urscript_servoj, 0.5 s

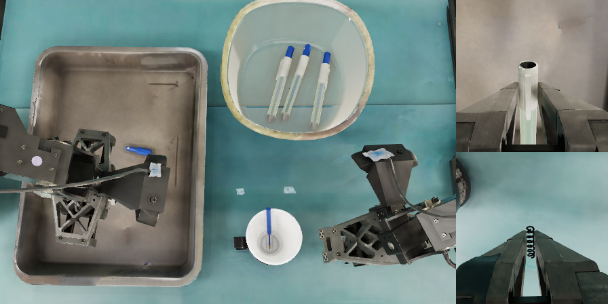R joints 22 -7 48 -7 35 110, -101 -184 62, -3 25 -97, 12 -96 -25, 5. L joints -7 -4 39 1 56 -1, -32 187 82, 0 0 -100, -99 12 0, 14. Camera -157 -4 812, 26 0 -97, 1 -100 0
servoj([0.3792, -0.1215, 0.8454, -0.1184, 0.6096, 1.9152]) # right
rq_move(234) # right
servoj([-0.1268, -0.0745, 0.6784, 0.0140, 0.9716, -0.0150]) # left
rq_move(203) # left

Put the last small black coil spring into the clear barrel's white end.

servoj([0.5553, -0.2528, 0.8039, -0.4440, 0.7944, 2.0127]) # right
rq_move(255) # right
servoj([-0.2312, -0.1584, 0.7195, 0.1789, 0.8659, -0.6827]) # left
rq_move(255) # left
